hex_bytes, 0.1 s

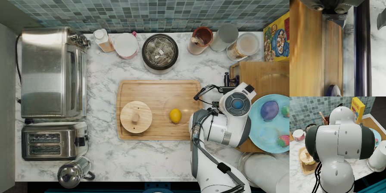R 340 971 -2, 26 97 0, -97 26 1, 45. Camera 1051, -4 100 4, 100 4 0

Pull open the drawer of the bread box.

80480280180080080078F
